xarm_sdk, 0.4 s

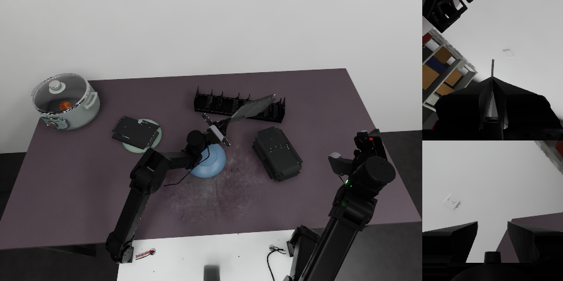R 229 -475 422, 80 -60 -5, -42 -49 -76, 44. L 493 -95 167, 63 -76 19, 55 60 59, 1. Camera -97 -3 986, 51 -1 -86, -3 -100 -1
right.set_servo_cartesian([228.6, -475.5, 422.0, -93.9, -40.4, -124.4])
right.set_gripper_position(350)
left.set_servo_cartesian([493.3, -95.1, 167.1, 72.0, 51.9, 25.3])
left.set_gripper_position(5)

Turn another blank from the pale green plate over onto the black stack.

right.set_servo_cartesian([228.7, -475.5, 421.8, -93.9, -40.4, -124.4])
right.set_gripper_position(352)
left.set_servo_cartesian([487.6, -139.7, 160.8, 84.1, 35.9, 26.0])
left.set_gripper_position(0)
